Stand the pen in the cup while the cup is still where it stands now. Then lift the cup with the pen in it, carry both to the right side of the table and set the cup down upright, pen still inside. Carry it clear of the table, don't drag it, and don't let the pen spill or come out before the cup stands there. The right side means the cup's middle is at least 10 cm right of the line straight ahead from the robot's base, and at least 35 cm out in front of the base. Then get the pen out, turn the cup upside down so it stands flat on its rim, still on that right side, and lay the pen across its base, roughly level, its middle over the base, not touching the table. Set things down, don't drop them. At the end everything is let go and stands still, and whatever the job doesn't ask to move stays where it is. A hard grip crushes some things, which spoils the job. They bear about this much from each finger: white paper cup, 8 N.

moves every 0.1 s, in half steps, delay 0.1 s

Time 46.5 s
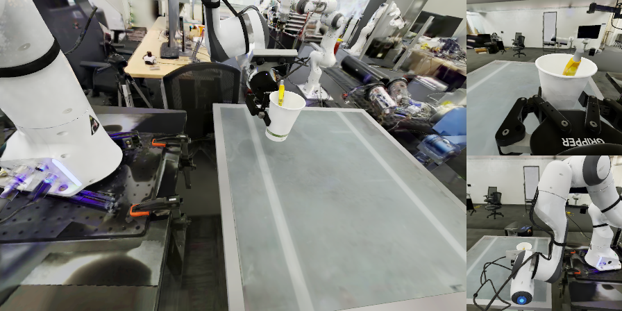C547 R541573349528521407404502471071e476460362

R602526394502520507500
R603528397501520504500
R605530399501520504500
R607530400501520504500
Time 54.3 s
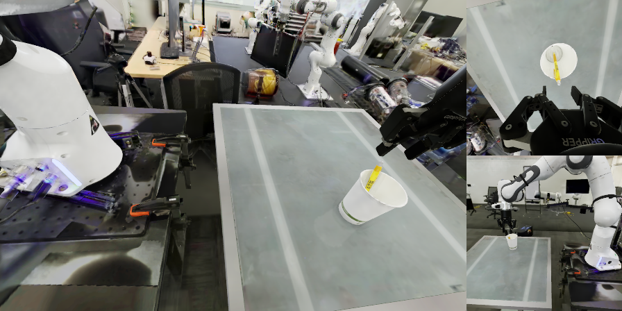C547 R585560312501599516400499508051e474447305

R493546481518500497483
R494548492513500498493
R496546507509500498500
R496540513
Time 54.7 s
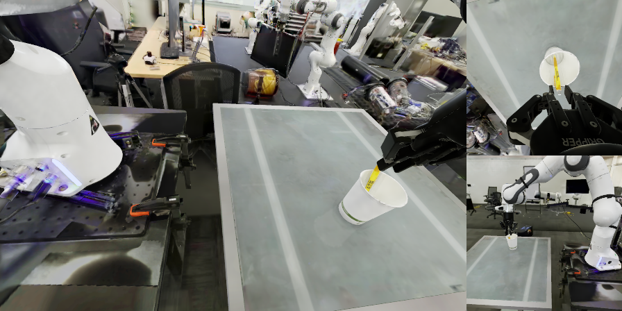C547 R585566309501597523400499508030e476449302

R497532518
R496520513
R493510508
R494504505
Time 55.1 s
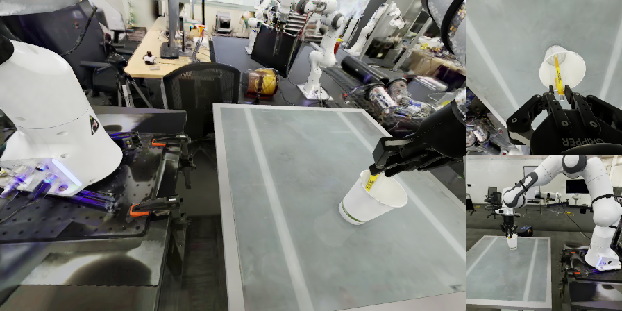C547 R585571310501597525400499508030e478452300

R493502504
R493502504
R493502504
R493500504
R491500502
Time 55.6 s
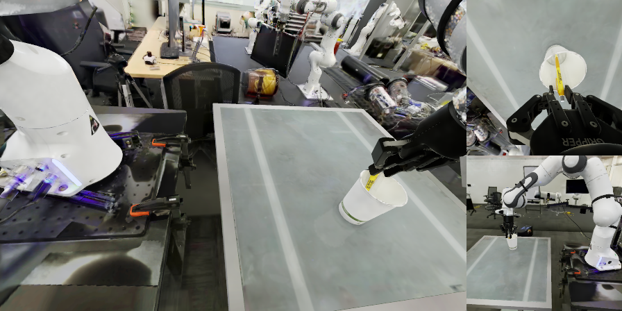C547 R585571311501597525400500508030e478452300

R492498500498500499470
R492498498498500499470
R493496496498500499473
R495494496498500499483
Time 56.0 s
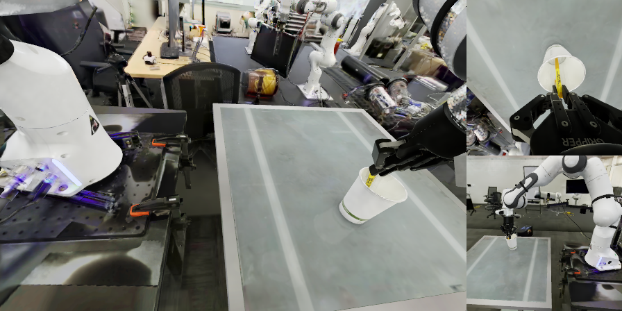C547 R585572311502597525400500508015e478452300

R496476501500500500486
R498458506500500500486
R500432513500500500486
R497414518
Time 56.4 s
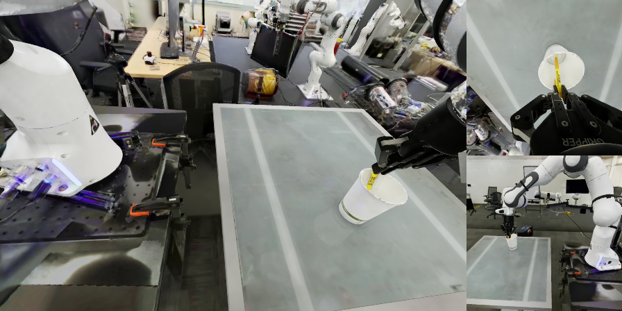C547 R585570311503597524400501508014e477451301

R493390517
R490372514502502507490
R491372508502502507490
R496382507502504507490
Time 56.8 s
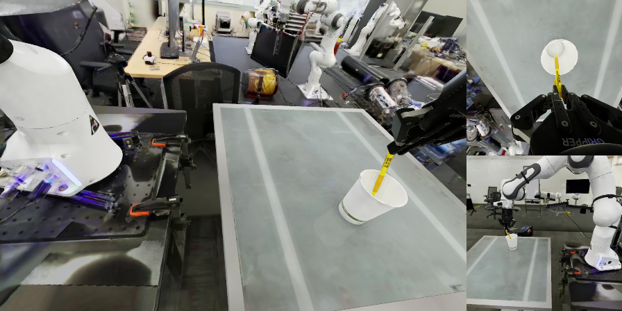C547 R585555313504597523400503506014e471445304

R498410506502504507490
R500438506502504507490
R502466507505504506490
R502484507505506506490
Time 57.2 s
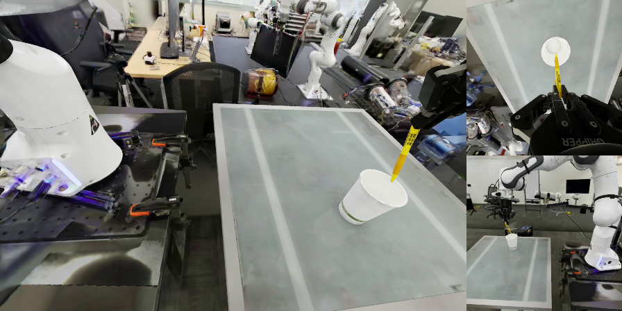C547 R584541313504597522400503506014e467441307

R503492505507506506490
R503492505504504507490
R503492505504504507490
R503492505504504507490
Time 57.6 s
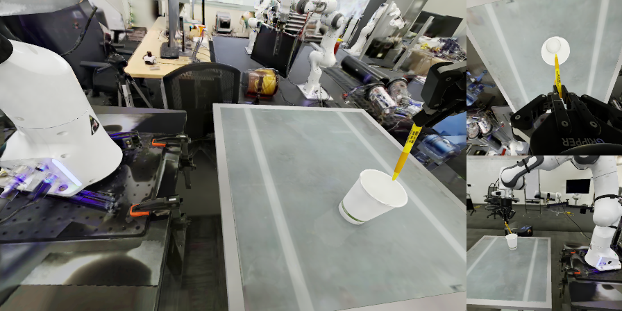C547 R584540313504597522400502506014e466441307

R507494506505504506490
R509498505
R509502505
R508506502
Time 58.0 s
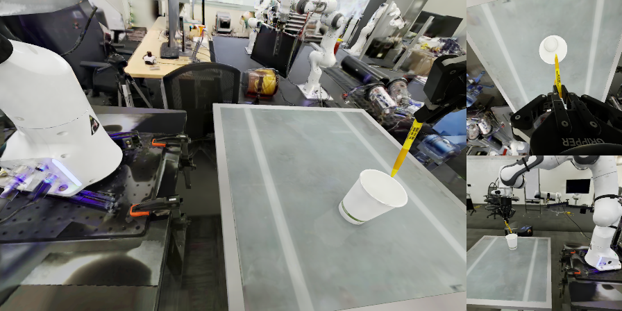C547 R584539314502597524400500508014e467441307

R506506502
R504504501
hold
hold
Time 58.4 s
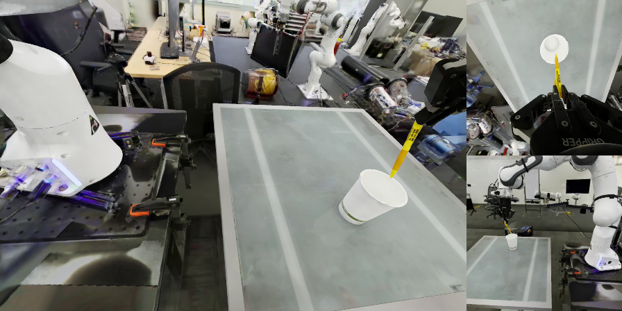C547 R585540314501597525400499508014e468442306

R498496501
R498498501
hold
R496498499
R496498499
R496498499
R496498499
R496498499
R496498499
R497498497
R497498497
R488506505489500501490
R480514511479500500490
R462528524458500502490
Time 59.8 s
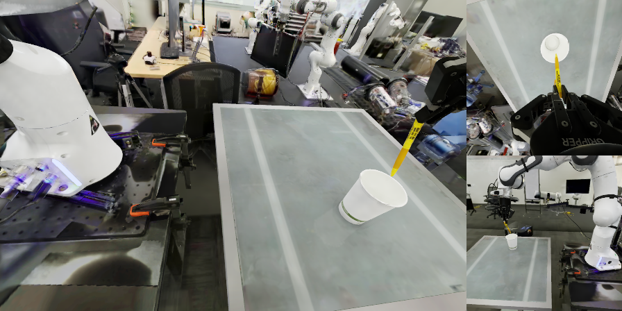C547 R585540315501597524400499508014e468442307

R448540535439500503490
R438550548425500501490
R432554555416498500490
R429556556413498497490
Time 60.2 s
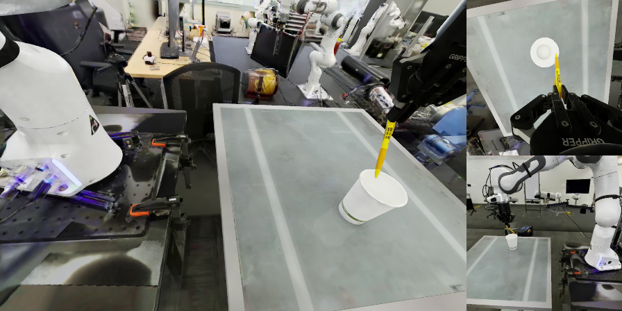C547 R577545321496600495400496509014e467440315

R428556552413498499490
R428556548412498501490
R433556545414498502490
R445584546418498503490
